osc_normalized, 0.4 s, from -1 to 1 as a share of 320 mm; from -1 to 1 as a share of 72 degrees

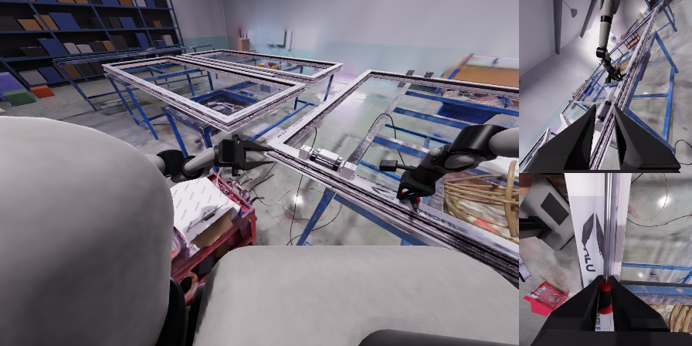R 364 -435 241, -1 0 -100, 76 -64 -1, 16. L 353 37 428, 0 -100 0, -70 0 -71, 27. Base. Camera 65 61 664, 70 0 -72, 0 -100 0

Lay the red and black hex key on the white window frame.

[0.005, 0.004, -0.001, 0.002, -0.003, 0.002, 0.27, 0.000, 0.000, 0.000, 0.000, 0.000, 0.000, 0.38, 0.000, 0.000, 0.000]
